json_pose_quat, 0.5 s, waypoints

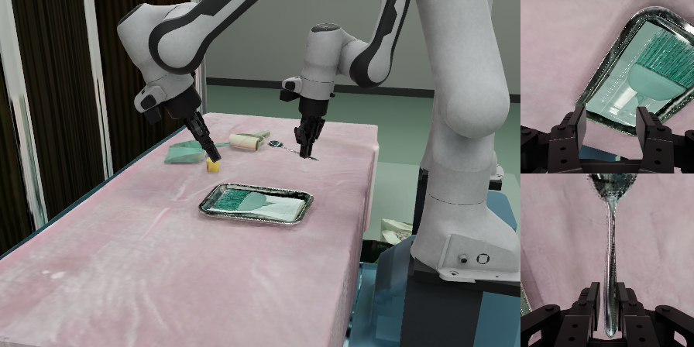R 370 -70 94, 13 -2 -99, -28 -96 -2, 13. L 514 238 184, -38 -24 -89, 53 -85 0, 40. Camera 76 1252 582, 28 -88 -38, -95 -30 -1
{"right": {"position": [0.370, -0.070, 0.094], "rotation": [0.001, 0.987, -0.143, 0.067], "gripper": 0.013}, "left": {"position": [0.514, 0.238, 0.184], "rotation": [0.066, 0.935, 0.269, -0.222], "gripper": 0.040}}

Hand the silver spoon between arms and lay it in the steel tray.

{"right": {"position": [0.382, 0.087, 0.119], "rotation": [-0.018, 0.981, 0.163, 0.103], "gripper": 0.000}, "left": {"position": [0.491, 0.220, 0.181]}}
